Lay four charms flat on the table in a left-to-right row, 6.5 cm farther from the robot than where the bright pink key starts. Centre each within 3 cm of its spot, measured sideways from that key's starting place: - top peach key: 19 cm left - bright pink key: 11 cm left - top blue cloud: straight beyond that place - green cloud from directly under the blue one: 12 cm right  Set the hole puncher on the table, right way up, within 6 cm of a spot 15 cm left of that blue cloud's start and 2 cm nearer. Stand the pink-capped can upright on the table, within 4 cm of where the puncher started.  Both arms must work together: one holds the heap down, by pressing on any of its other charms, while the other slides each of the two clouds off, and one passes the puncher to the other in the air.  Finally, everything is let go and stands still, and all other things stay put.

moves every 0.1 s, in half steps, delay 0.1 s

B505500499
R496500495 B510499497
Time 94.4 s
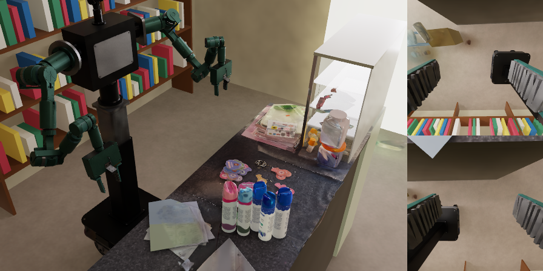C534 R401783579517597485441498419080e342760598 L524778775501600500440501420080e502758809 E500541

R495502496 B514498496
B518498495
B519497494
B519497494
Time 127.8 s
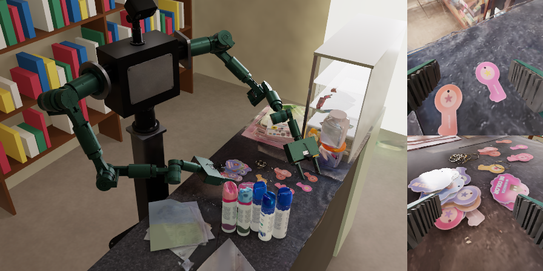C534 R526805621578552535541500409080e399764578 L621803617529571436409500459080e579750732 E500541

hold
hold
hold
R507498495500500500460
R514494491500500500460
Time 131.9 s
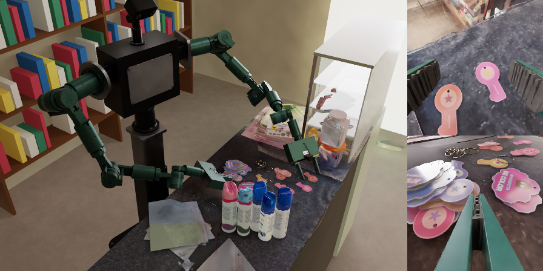C534 R530812622578551536541500409000e403761578 L621803617529571436409500459080e579750733 E500541

L494502503e497502503
L479506511503500497500e495506514
L457508523504500493500e493508529
L437508534502502491500e489510544
L421506542501502490500e486512554
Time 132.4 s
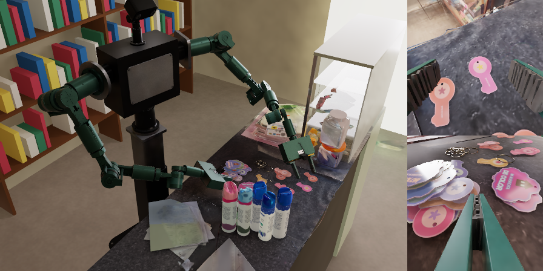C534 R530812622578551536541500409000e403761578 L615803619531570436409503459080e577751737 E500541

L407498546498500490500e483510557
L397488545493502493500e483508560
L396478543489502498500e483504560
L402470543487500499500e486500554
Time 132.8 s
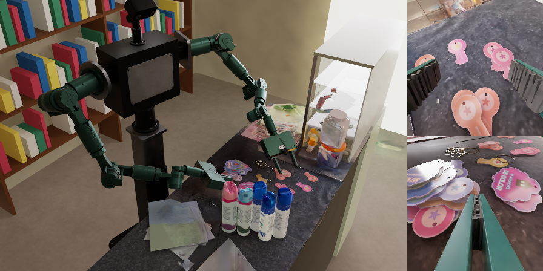C534 R530812622578551536541500409000e403761578 L595801628534566433409506459080e574753748 E500541

L413468537486500501500e487498547
L432470527487500502500e490498537
L460482518493500502500e493498523
L485494508e496500510
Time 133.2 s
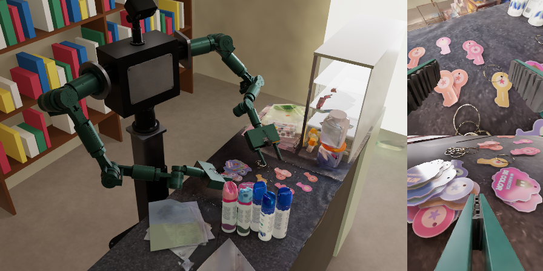C534 R530812622578551536541500409000e403761578 L578795634533559427409501459080e572753757 E500541

L497498503
hold
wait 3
L494502500e497502503
L480506501497502500500e482512508
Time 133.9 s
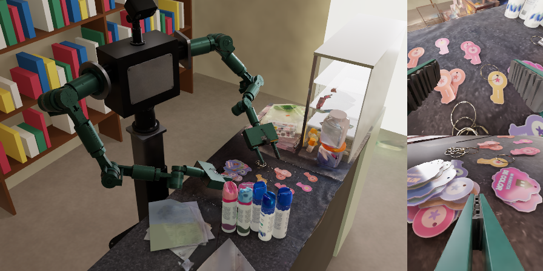C534 R530812622578551536541500409000e403761578 L577794635533559427409501459080e571753758 E500541

L465512503494502500500e463522517
L445520507492502500500e443532524
L431522510489502501500e427538533
L422522518489502501500e411538541
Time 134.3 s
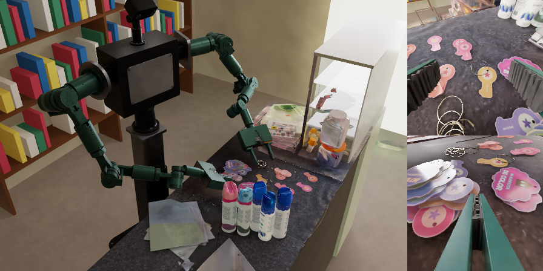C534 R530812622578551536541500409000e403761578 L568796635533555423408499460080e562758761 E500541

L416520527490502499500e399532546
L414520535491500498500e389526551
L417518541494498497500e384516554
L421516545497498497500e385504552
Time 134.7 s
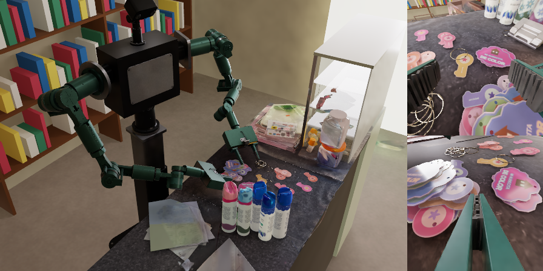C534 R530812622578551536541500409000e403761578 L552800641533549419408497461080e542764771 E500541

L429512546497498497500e392494551
L436510544498498496500e403488544
L445508539e417484535
L460506529501498499500e437486524
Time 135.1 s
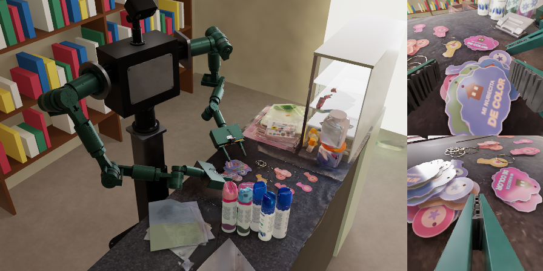C534 R530812622578551536541500409000e403761578 L538802650535546419408499460080e521763781 E500541

L477504517e464492513
L490502508e486498504
hold
hold
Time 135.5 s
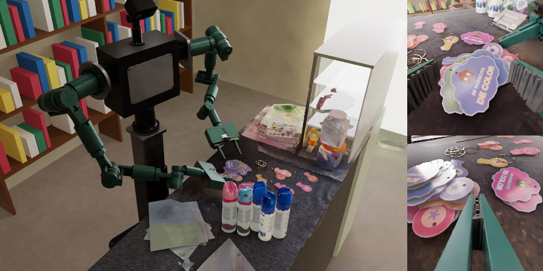C534 R530812622578551536541500409000e403761578 L533803653536546419409500459080e514761784 E500541

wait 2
L501504499
L503510494499500501500
L503510494497502503500
L504508496497502503500
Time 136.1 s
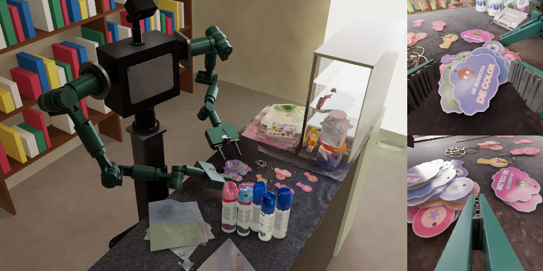C534 R530812622578551536541500409000e403761578 L533804653536546419409498459080e514762784 E500541

L503508497
L501508496497500503500
L501508496
L503506497499502501500
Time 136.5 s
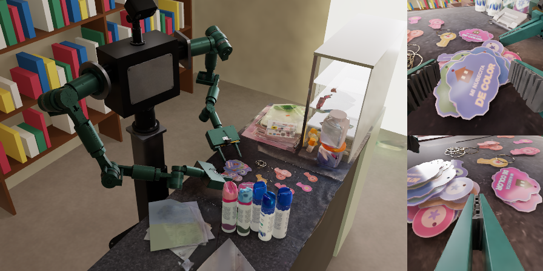C534 R530812622578551536541500409000e403761578 L534806652534546418409495459080e515762783 E500541

L501504499
L501504499499500501500
L500506497
L501504499499500501500
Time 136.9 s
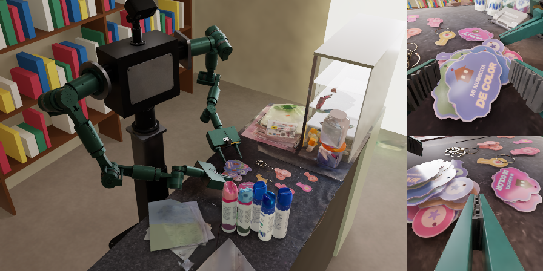C534 R530812622578551536541500409000e403761578 L534807651533545417408494460080e516762783 E500541

L501504499
L501504499499502501500
L501504499
hold
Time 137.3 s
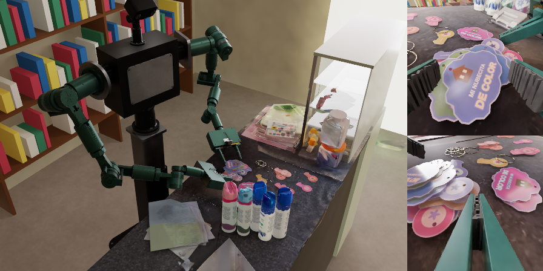C534 R530812622578551536541500409000e403761578 L534808651532545417408492461080e516762783 E500541

L500504500
L500506500
L500506500
L500504500
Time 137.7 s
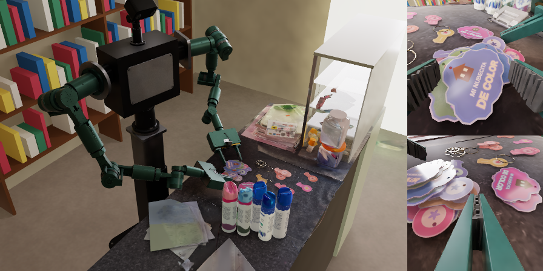C534 R530812622578551536541500409000e403761578 L534809651532545417408493461080e517762783 E500541

L500502500
hold
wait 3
L500502500500500500495
L500500500500500500495
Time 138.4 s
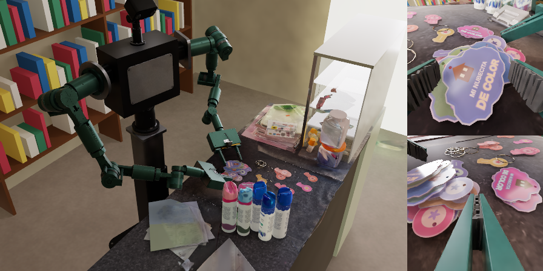C534 R530812622578551536541500409000e403761578 L534809651532545417408493461079e517762783 E500541

L500500500500500500492
L500502500500500500493
L500500500500500500495
L500500500500500500495
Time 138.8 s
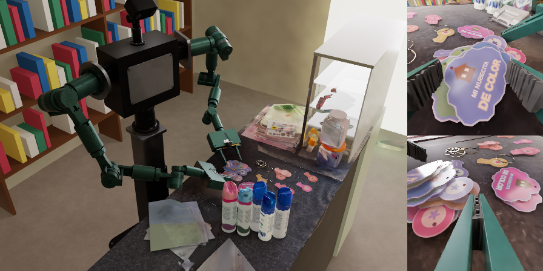C534 R530812622578551536541500409000e403761578 L534809651532545417408493461074e517762783 E500541

L500500500500500500495
L500496500500500500506
L500492500
L500492500
L500492500
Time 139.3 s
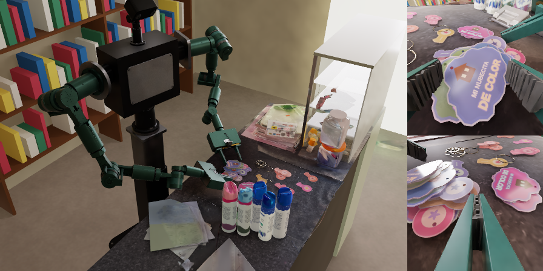C534 R530812622578551536541500409000e403761578 L534809651532545417408493461074e517762783 E500541

L495496512
L491500522
L489502527
L489500527
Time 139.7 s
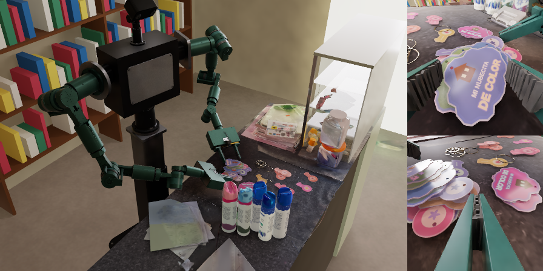C534 R530812622578551536541500409000e403761578 L533808653532545417408493461074e516761785 E500541

L491500519
L491502519
L490502523
L491500524
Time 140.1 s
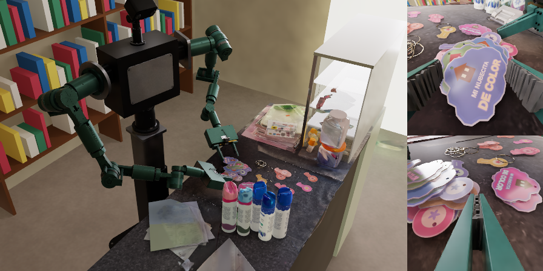C534 R530812622578551536541500409000e403761578 L531808658532545417408493461074e515758789 E500541

L491500522
L492500520
L496502513
L495492512500502500500
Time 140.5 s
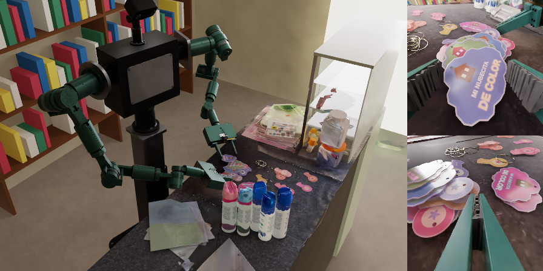C534 R530812622578551536541500409000e403761578 L530808662532545417408493461074e514755793 E500541

L492484515500504500500
L492482520500506500500
L492480520500508500500
L491480519500508500500
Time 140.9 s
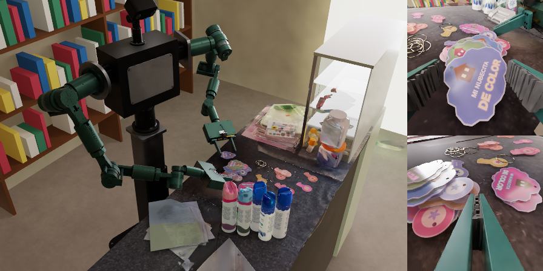C534 R530812622578551536541500409000e403761578 L528805665529545416407493464074e516752796 E500541

L491482519
L495492512
L497498503
hold
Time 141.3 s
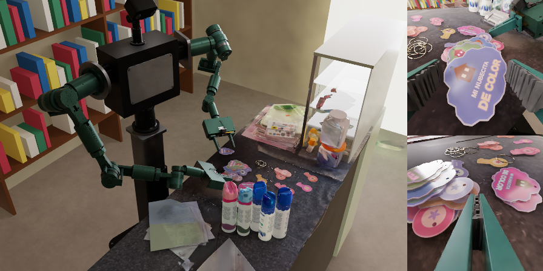C534 R530812622578551536541500409000e403761578 L527802668527545415406492467074e518749799 E500541

hold
L503500497e507502498
L511498485e519510491
L520496469499502501500e533520479
L529494456496502502500e548528468
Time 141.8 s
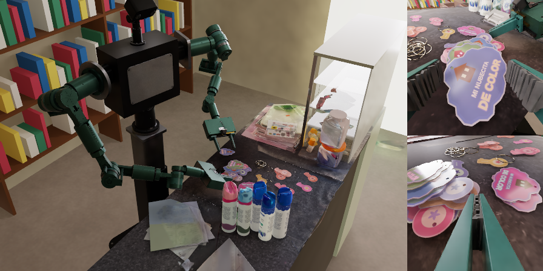C534 R530812622578551536541500409000e403761578 L528802666526545415406492467074e521751797 E500541

L538494446496502502500e562532456
L544492437496502502500e571532446
L549492431499504501500e579530437
L553492429e587524431
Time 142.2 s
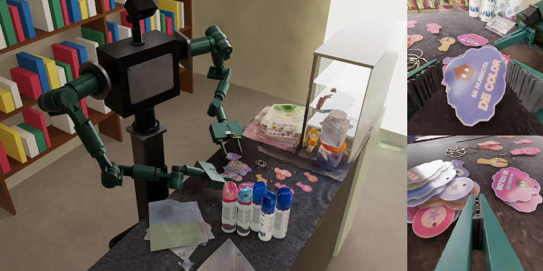C534 R530812622578551536541500409000e403761578 L536801655524543413406490469073e534756788 E500541

L556490429503504500500e590516428
L558492434507504498500e590506425
L561492439507504498500e587496428
L561490445508504497500e583488432
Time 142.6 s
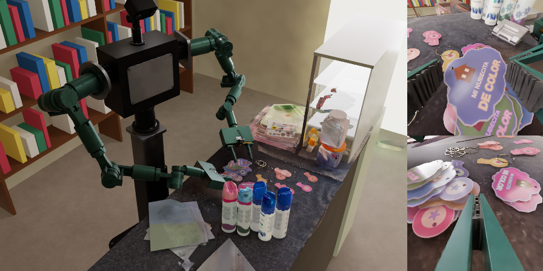C534 R530812622578551536542500409000e403761578 L547799641522546414405491471073e552759773 E500541

L559490453510502495500e576482437
L556490462511502497500e567478444
L551490471511502497500e557476455
L543492477508500497500e546478464
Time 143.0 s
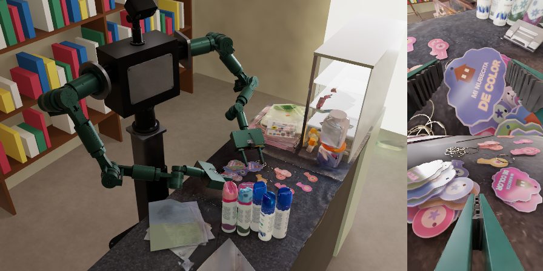C534 R530812622578551536542500409000e403761578 L559798632521553418404496473073e566756761 E500541

L533494484507500495500e533482473
L519496491e519488485
L508498497e507496495
hold
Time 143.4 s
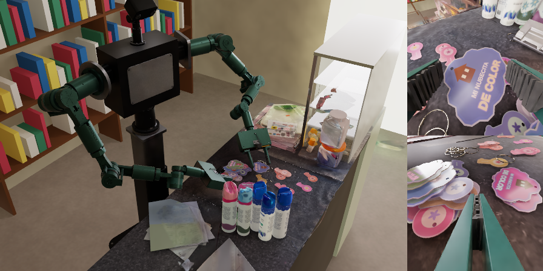C534 R530812622578551536542500409000e403761578 L565797629522555420404499473073e573752756 E500541

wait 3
L504500496e500500497
L518504486503500497500e499504489
L538506476504500493500e496510480
L556508465504498490500e493514469
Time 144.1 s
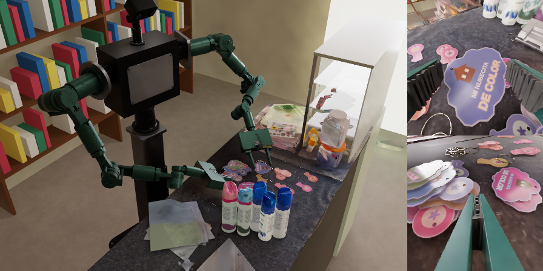C534 R530812622578551536542500409000e403761578 L568797627523556420404502473073e573753754 E500541

L570510456507496490500e491516459
L578510450508496488500e489518450
L582508445508496491500e487518443
L582510445508498494500e486518438
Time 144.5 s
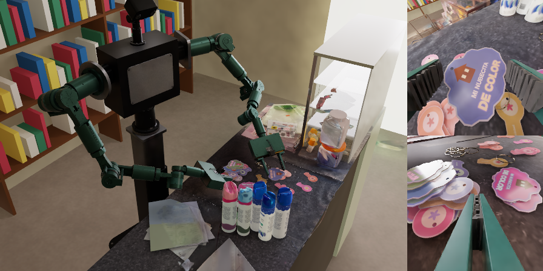C534 R530812622578551536542500409000e403761578 L584800618530558424405512471073e571756745 E500541

L578512444507498498500e484516434
L570514444507500501500e483512430
L555514445504502504500e481510429
L541516446503502508500e481506429
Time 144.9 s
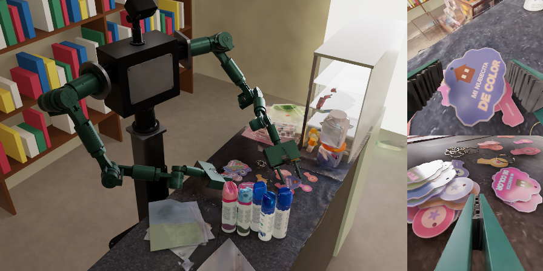C534 R530812622578551536542500409000e403761578 L600803607531562428405516472073e567759731 E500541

L527518446503504508500e481502432
L515514448500506508500e481500434
L502514453499506510500e482498443
L495512458498506511500e483496450
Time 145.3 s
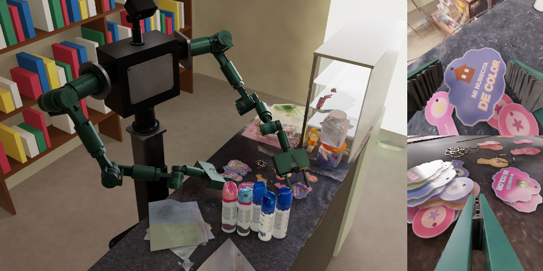C534 R530812622578551536542500409000e403761578 L605807597525565428404511476073e563759718 E500541

L491510465498506509500e487496458
L492506473499504507500e490496469
L494504483e495496482
L497500492e498500493
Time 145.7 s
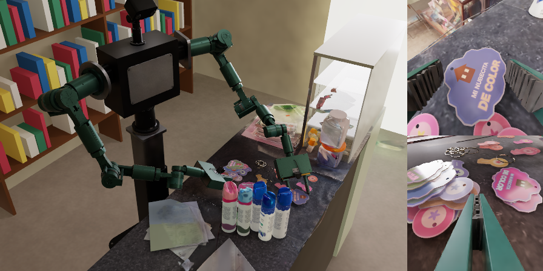C534 R530812622578551536542500409000e403761578 L604808590519565427402506480072e561759710 E500541

hold
hold
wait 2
L501512496
L501524493
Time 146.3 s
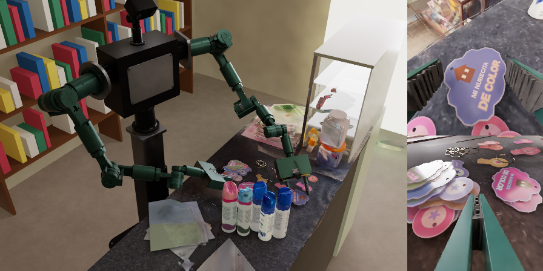C534 R530812622578551536542500409000e403761578 L604809590519566427402506480072e561758709 E500541

L501526490
L500516492
L498508496
L499506499
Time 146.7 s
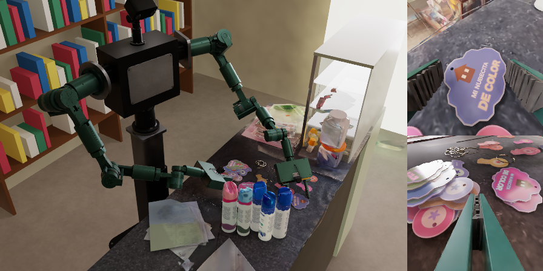C534 R530812622578551536542500409000e403761578 L604813588519566427402505480072e560758707 E500541

L500504500499502501514
L500502500500502500508
hold
hold
